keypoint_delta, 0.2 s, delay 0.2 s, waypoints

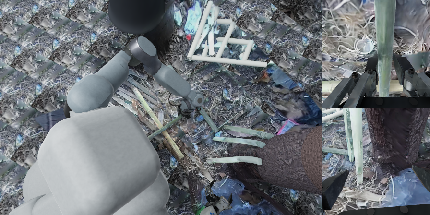R 298 1131 -116, 54 56 63, 75 3 -66, 101. L 108 1310 263, -16 98 -11, 56 0 -83, 24. Camera 1352, 0 97 24, 100 0 0

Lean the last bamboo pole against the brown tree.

L505461498485499517512499477
